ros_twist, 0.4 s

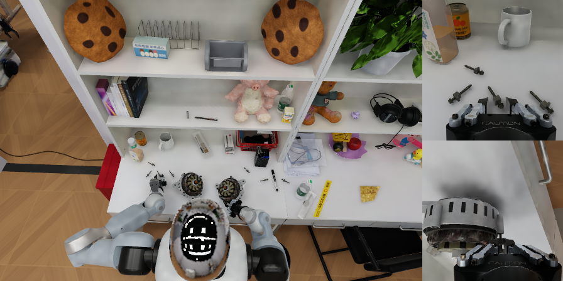R 350 -89 72, 53 46 -72, -84 42 -35, 10. L 523 306 9, 81 16 -57, 19 -98 -1, 30. Camera -143 -26 1368, 57 2 -82, 5 -100 1

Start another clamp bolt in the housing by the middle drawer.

right_twist: {linear: {x: -0.003, y: 0.024, z: 0.039}, angular: {x: 0.01, y: 0.00, z: 0.00}}
right_gripper: {position: 0.000}
left_twist: {linear: {x: -0.002, y: -0.001, z: -0.002}, angular: {x: 0.01, y: -0.01, z: 0.00}}
left_gripper: {position: 0.000}
